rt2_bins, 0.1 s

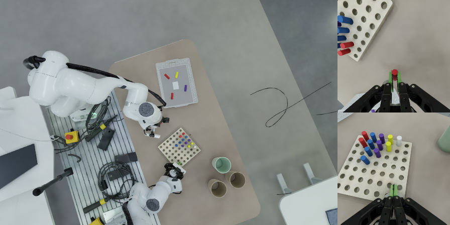R 421 -151 30, 55 34 -76, 53 -85 0, 0. L 410 128 60, 13 -11 -99, -86 48 -17, 12. Camera 406 -19 1437, 5 13 -99, 94 -35 0

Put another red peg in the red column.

0 128 128 128 128 128 128 255 130 123 130 117 134 134 255
